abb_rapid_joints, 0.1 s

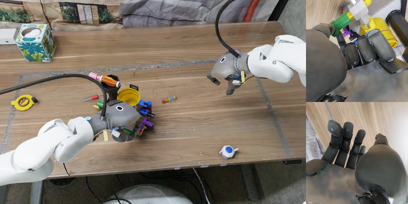R joints 85 -75 -160 -124 -24 1 29, 504 -274 207, -14 6 -99, 89 44 -10, 39, tips -71 139 237, -72 189 234, -92 134 186, -105 129 163, -107 127 139. L joints 20 69 71 -143 35 26 -21, 388 24 135, 7 -2 -100, 90 -42 7, 6, tips -66 153 215, -65 170 216, -36 153 135, -15 153 131, 1 157 123. Camera 23 -17 876, 55 -3 -84, -5 -100 0
T_ROB_R: MoveAbsJ [85.5,-75.2,-159.6,-124.2,-24.3,0.5,29.3], vmax, fine, tool0;
T_ROB_R: g_MoveTo 38.7;
T_ROB_R: Set_thumb [-70.7,138.6,236.9];
T_ROB_R: Set_index [-72.2,188.7,234.4];
T_ROB_R: Set_middle [-91.8,134.0,185.8];
T_ROB_R: Set_ring [-105.1,129.3,162.5];
T_ROB_R: Set_little [-107.3,127.3,139.0];
T_ROB_L: MoveAbsJ [19.6,68.8,70.9,-143.4,35.0,25.9,-21.2], vmax, fine, tool0;
T_ROB_L: g_MoveTo 5.7;
T_ROB_L: Set_thumb [-65.7,153.0,215.1];
T_ROB_L: Set_index [-65.1,169.5,215.6];
T_ROB_L: Set_middle [-35.6,153.0,135.1];
T_ROB_L: Set_ring [-15.1,153.5,130.7];
T_ROB_L: Set_little [1.2,157.3,123.1];

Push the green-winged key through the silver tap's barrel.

T_ROB_R: g_MoveTo 41.7;
T_ROB_R: Set_thumb [-70.7,138.7,236.8];
T_ROB_R: Set_index [-72.2,188.4,234.3];
T_ROB_R: Set_ring [-105.0,129.3,162.4];
T_ROB_L: MoveAbsJ [19.8,69.9,70.6,-143.2,34.6,25.1,-20.2], vmax, fine, tool0;
T_ROB_L: g_MoveTo 0.0;
T_ROB_L: Set_thumb [-65.7,152.9,215.2];
T_ROB_L: Set_middle [-35.6,153.1,134.9];
T_ROB_L: Set_little [1.2,157.2,123.2];
